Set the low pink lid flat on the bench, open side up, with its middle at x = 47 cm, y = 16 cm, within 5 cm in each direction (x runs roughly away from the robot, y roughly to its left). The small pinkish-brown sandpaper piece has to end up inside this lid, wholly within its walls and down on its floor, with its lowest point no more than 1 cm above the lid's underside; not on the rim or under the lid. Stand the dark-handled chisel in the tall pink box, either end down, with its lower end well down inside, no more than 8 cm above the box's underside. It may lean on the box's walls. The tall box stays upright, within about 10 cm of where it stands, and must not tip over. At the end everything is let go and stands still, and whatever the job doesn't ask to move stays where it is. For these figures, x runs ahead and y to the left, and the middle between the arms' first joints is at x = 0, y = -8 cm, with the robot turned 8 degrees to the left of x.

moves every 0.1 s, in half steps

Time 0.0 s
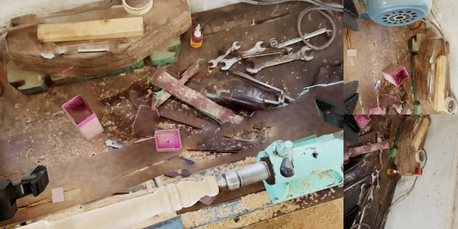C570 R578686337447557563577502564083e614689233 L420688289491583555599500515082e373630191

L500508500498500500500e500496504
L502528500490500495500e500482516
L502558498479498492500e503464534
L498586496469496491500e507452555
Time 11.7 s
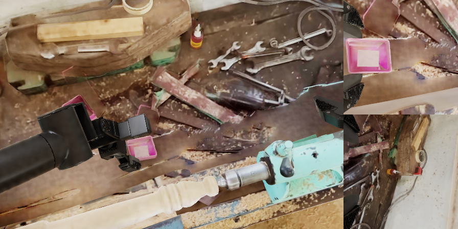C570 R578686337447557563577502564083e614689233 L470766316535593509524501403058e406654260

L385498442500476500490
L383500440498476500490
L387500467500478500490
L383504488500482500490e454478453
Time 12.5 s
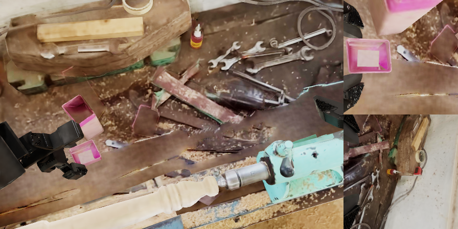C570 R578686337447557563577502564083e614689233 L433770314533593517543501410058e390652246

L499544494
L496528496
L498512500
L498506500
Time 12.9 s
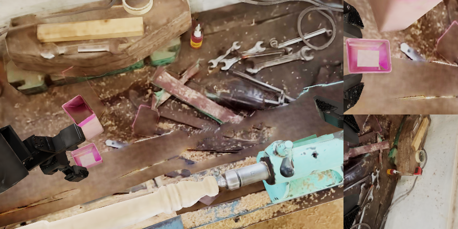C570 R578686337447557563577502564083e614689233 L432775313533593516543500410058e391655247

L500502498
hold
hold
L500500498500500500519
L500500498500500500519
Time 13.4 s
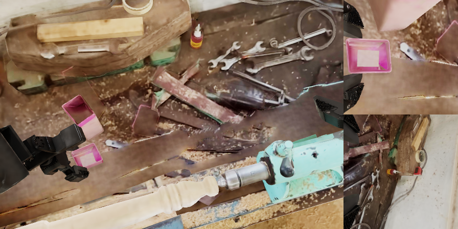C570 R578686337447557563577502564083e614689233 L433775313533593516543500410063e391655247

L498498500500500500517
L496494502500498500509
L496484500
L498476500
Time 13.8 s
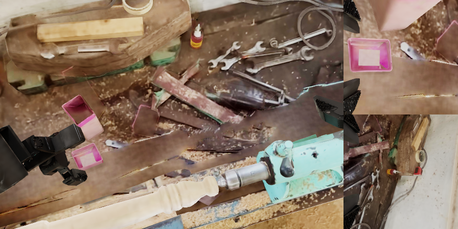C570 R578686337447557563577502564083e614689233 L432774313533593516543500410077e390653246

L496452502
L494432499
L498408504502490498500
L502396502502480498500
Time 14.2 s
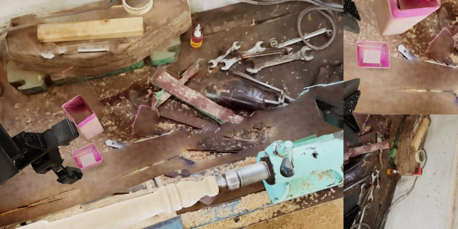C570 R578686337447557563577502564083e614689233 L431762312532593517546500411077e387647243

L505402507502482496500
L507416509504484496500
L503442506504488498500e493464487
L506460505502494498500e497472494
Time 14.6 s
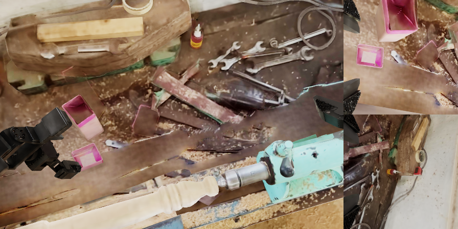C570 R578686337447557563577502564083e614689233 L432746312532592522556501417077e383638238

L500482502
L502494500
hold
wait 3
R500502500e504496500
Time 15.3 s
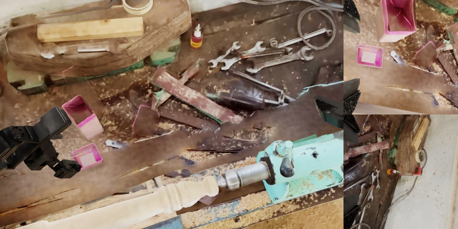C570 R578686337446557563577502564083e615688233 L433744312532592523557501418077e383636238

R502510504496496496500e512484501
R507522509491492491500e526468503
R509536511487488491500e536452504
R511550513485486488500e540438506
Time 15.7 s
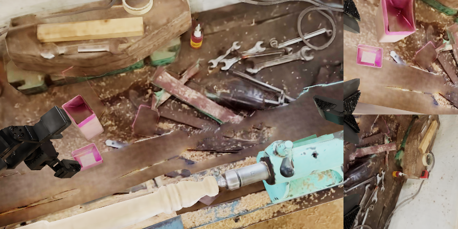C570 R579691339446563555572501569083e620680235 L433744313532592523557501418077e383636238

R514560517481484488500e543424514
R514570517477482488500e542410526
R518578520475484486500e536402538
R520584522475486486500e525400553
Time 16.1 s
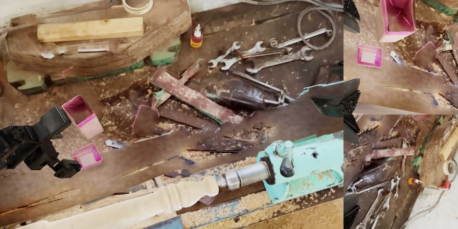C570 R581704343446575538562505578083e627662241 L433744313532592523557501418077e383636238

R522590526475488486500e514402566
R521596530477490486500e498406580
R519596534479490486500e483418591
R518600538481492486500e468434599
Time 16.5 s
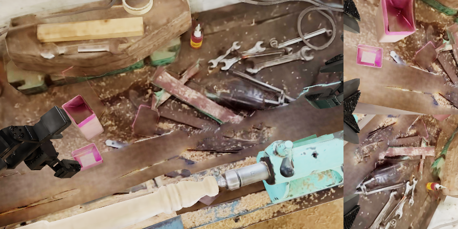C570 R582721351450584522555511582083e626644258 L433744313532592523557501418077e383636238

R514600544487494485500e454450604
R507600547491494485500e442470603
R503594551495494485500e432488600
R491592553499492486500e426506593
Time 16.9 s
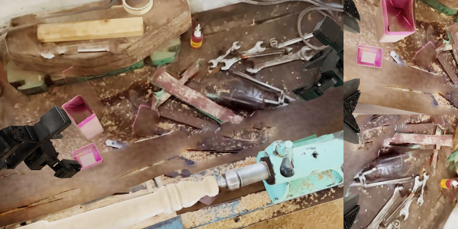C570 R581737360456589516552511585083e616637277 L433744313532592523557501418077e383636238

R479588552503492488500e423520583
R469580549505490490500e425530569
R468572541507490491500e430536555
R462560536509492495500e440536542
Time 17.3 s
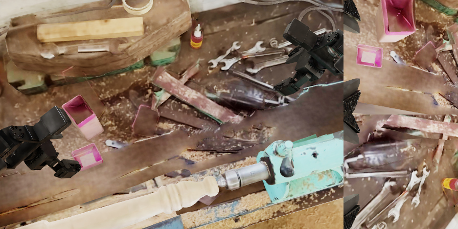C570 R572754372461591516545503589083e599643292 L433744313532592523557501418077e383636238

R463548527506492497500e449534531
R472536519504494496500e462528520
R483522512504496498500e477518512
R495508508e492508503
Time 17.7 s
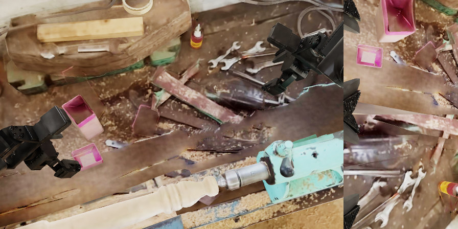C570 R567760375461591517541500591083e592648296 L433744313532592523557501418077e383636238

R502502502
hold
hold
hold
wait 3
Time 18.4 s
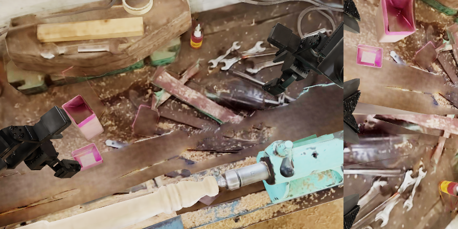C570 R567760375462591518541499591083e592648297 L433744313532592523557501418077e383636238

R496510502500500500485
R494518503502500500485
R489536509504498498460
R487552513504498496460
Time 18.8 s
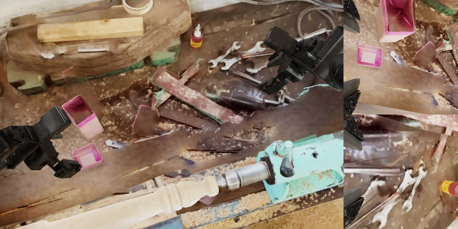C570 R565765376462590519540498591057e589652297 L433744313532592523557501418077e383636238

R489558507502498498460
R500556504502500498476
R506542501500500498488
R502526500500500500495
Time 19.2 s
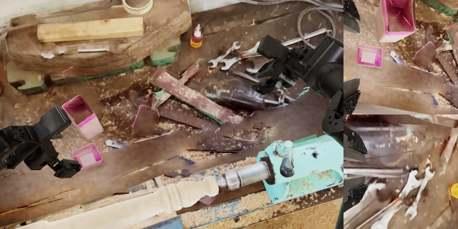C570 R564775377462591520540497592026e583662297 L433744313532592523557501418077e383636238

R502512504500500500474
R502506500500500500475
R498500502500500500483
R498500500500500500489
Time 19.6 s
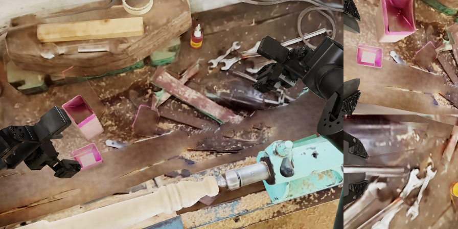C570 R565776377463591520540497592012e583663297 L433744313532592523557501418077e383636238

R498500500500500500489
R498500500500500500489
R500486500 L504490504500500498500
R500474500 L507482509502502496500
R492438501502498504490 L518456520505504490494
R480414496501494506490 L526438527507506487494
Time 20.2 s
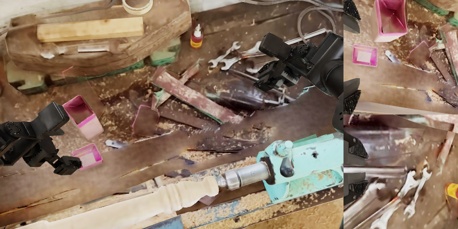C570 R564768376462590519539497592012e587656297 L435738315537590524555499417075e383635237

R445402485502488520490 L536414540510508483489
R413404469501480532490 L542404544510510479491
R394414455500476538490 L541396550512510477488
R386420457502474542490 L537398548512508479492
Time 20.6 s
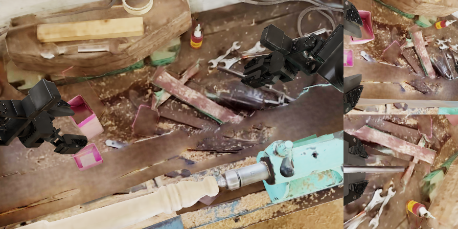C570 R547750369440579513526504597012e595646295 L444719323551582526549497413063e383631236

R384426452502472544490 L540398546512508479488
R388430453502474544490 L544398547512510477491
R388434451502474544490 L546400547512510477488
R386434451502472544490 L546400547512510477492e516478520
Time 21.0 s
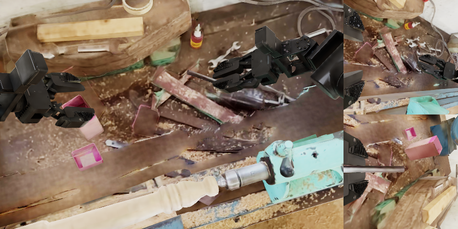C570 R523735359417555499504508600012e595650294 L453698332566569529543497410051e384629238

R387438449502472542490 L565422539514512475489e518492526
R386440453502474542490 L577448534515512473492
R390442453500474542490 L581490516511512473493
R394444453502474542490 L576514505510512477500
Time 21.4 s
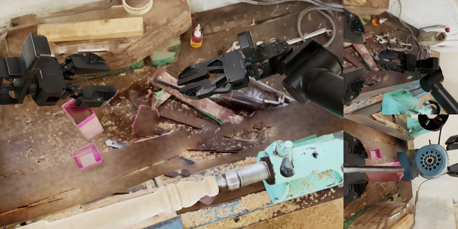C570 R502724350406531483484506598012e588657297 L466688338579554529535499406042e387631243

R413454463503480534490 L553524497506508484500
R429466471501484528490 L532518497503504492500
R455476484500488520490 L514510501
R471486489501494512490 L506504501
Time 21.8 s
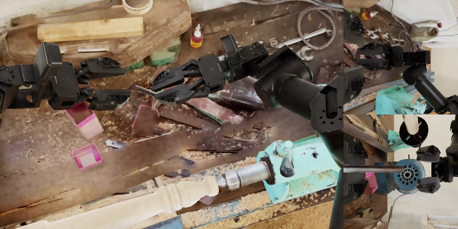C570 R487716342405510470469501595012e577666298 L474692338584547528532499405040e388636245

R490492499
R496496502
hold
hold
R500496502
R500496502
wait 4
L506510501
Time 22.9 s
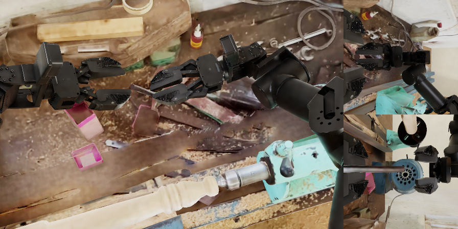C570 R486715342405508470470500595012e577667298 L474692338584547528532500405040e389636246

L510518503
L518534506500500500490
L521546508500500500490
L520542502498500500490
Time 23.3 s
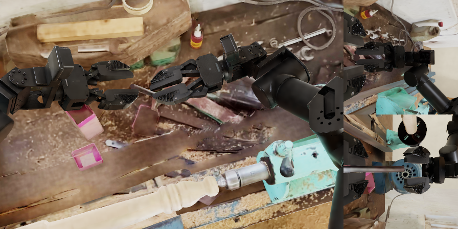C570 R486715342405508470470500595012e577667298 L478698339584547528532500405032e391639248

L512532501498500500494
L506516503500500500468
L502510500498500500470
L498504500498500500480
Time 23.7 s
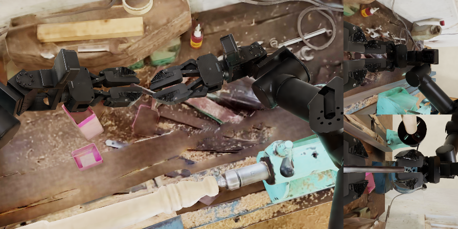C570 R486715343405508470470500595012e577667298 L479701339584547527531500405013e392641250

L498504500500498500487
L498504500500498500487
L498504500500500500487
L498504500
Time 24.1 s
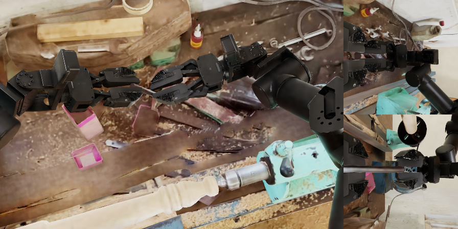C570 R486715343405508470470500595011e577667298 L479701339584546528531500405013e392641249

L498504500
L498504500
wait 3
R500500500500498500532
R500500500500498500532
R512502505500500498532 L492494499498496504490
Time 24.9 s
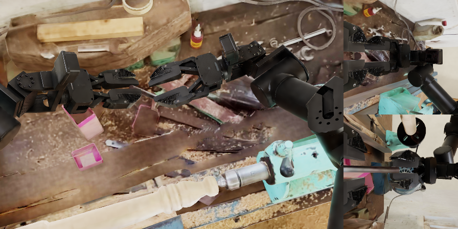C570 R486714342405508469469499595035e576667298 L478703339583548528532499405013e391641249

R523504506500502498517 L486484503497494506490
R545500514500502498523 L464476502493486513490
R559498516500500500518 L445474503488480519490
R568500523500502500527 L421462502485476527490
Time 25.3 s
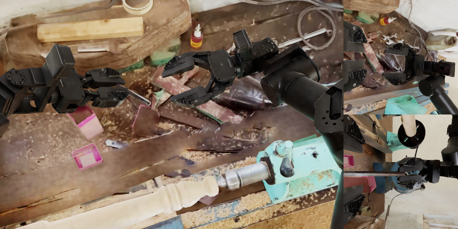C570 R494713345405508469469499595060e579667297 L468701339573561532543496410013e389633246

R568502521498500498520 L405460503483470532490
R551502517498500498519 L397458506485470533490
R533502513500502498511 L395462504485472531490
R516504506500502500506 L407470503487476525490
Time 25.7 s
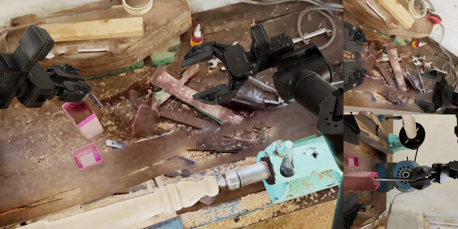C570 R503713348405508469469499595081e580668297 L447696339549579536562498422013e390620243

R508504503 L425474505490482519490
R504504498 L451484503493488513490
R502502498 L472488503497492508490e510474499
L492492501
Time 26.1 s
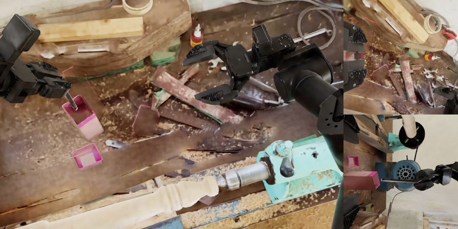C570 R503713348405508470470499595082e580668296 L437694340538585536569500428013e391615242

R504502500 L498492502
R504502500 L504492500
L506492501
L506494501
L506494501
L506496501
L504496500
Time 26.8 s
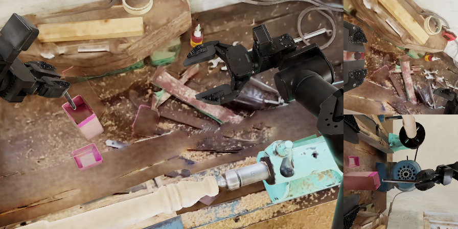C570 R504713348405508470470499595082e580668296 L436693340538585537569500428013e392614242

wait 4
L502512500
L500526500
L498560498
L494586497
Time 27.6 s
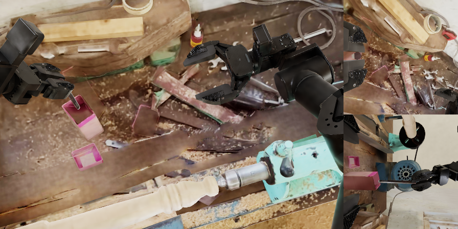C570 R504713348405508470470499595082e580668296 L438699341539584537569501427013e391618243

L493606493
L495610493
L495610493
L494610495
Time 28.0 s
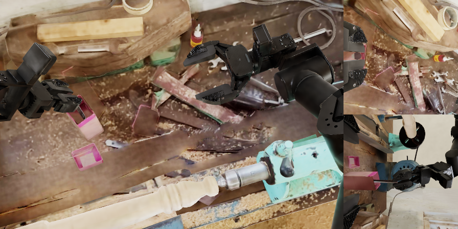C570 R504713348405508470470499595082e580668296 L437720340539584537569501428013e391627246

L496592496
L495574493
L496552498
L494540497e507512511
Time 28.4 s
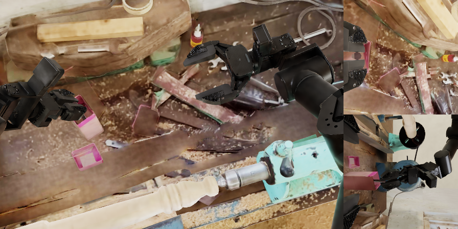C570 R504713348405508470470499595082e580668296 L438732340539584537569500427013e391634249

L496522498e505502507
L494510497
L494502499
L496502500
L496504500
L496504500
L496502500
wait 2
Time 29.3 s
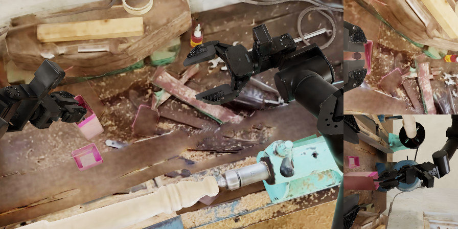C570 R504713348405508470470499595082e580668296 L437734340538585537569500428013e392634249

hold
L500500500500500500517
L500500500500500500517
L500498500500500500518
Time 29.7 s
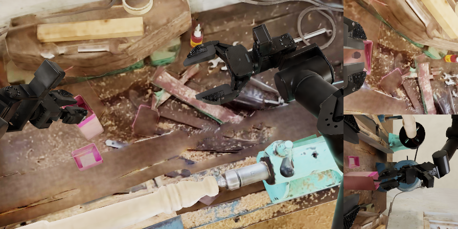C570 R504713348405508470470499595082e580668296 L437734340538585537569500428025e392634249

L500496500500500500510
L498484498500500500510
L496476496500500500507
L487454487500500500522
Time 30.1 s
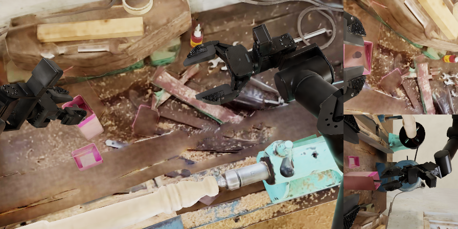C570 R504713348405508470470499595082e580668296 L436732340538585537569501428036e392632249

L478438478500500500519
L465434470500500500534
L460440462500500500525
L465458470500500500524
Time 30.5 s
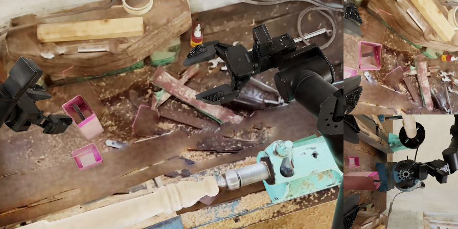C570 R504713348405508470470499595082e580668296 L430720334538585536569500428068e386626240

L478474482500500500514
L491490491500500500507
L496498496
hold
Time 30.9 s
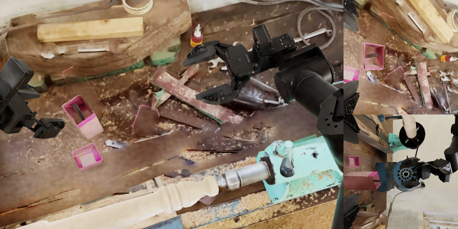C570 R504713348405508470470499595082e580668296 L428716332538585537569500428082e384624237

hold
hold
hold
hold
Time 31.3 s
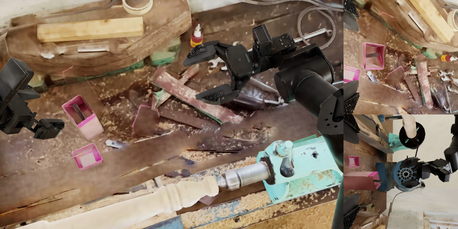C570 R504713348405508470470499595082e580668296 L428716331538585537569500428082e384624237

hold
hold
hold
hold
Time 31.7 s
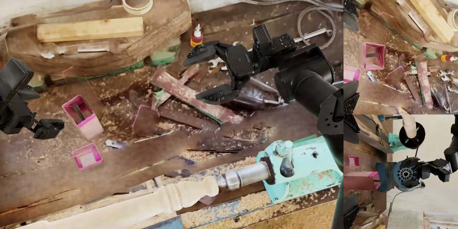C570 R504713348405508470470499595082e580668296 L428716331539585537569500428082e384624237

hold
hold
hold
hold
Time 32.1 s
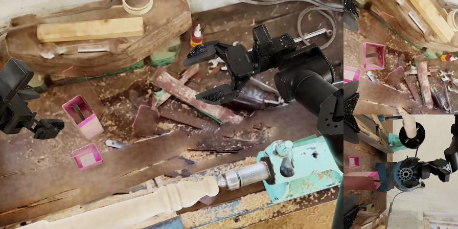C570 R504713348405508470470499595082e580668296 L428716331539585537569500428082e384624237

done
